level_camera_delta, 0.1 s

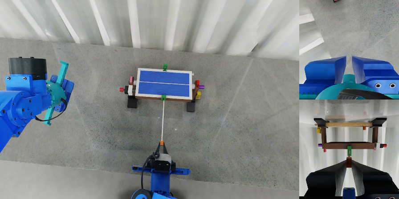R 38 629 98, 7 20 98, -100 0 7, 10. L -239 516 242, 3 84 54, -38 50 -77, 11. Camera 750, 0 92 38, 100 0 0

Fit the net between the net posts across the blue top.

R499496502497500501490 L500500500500500500499
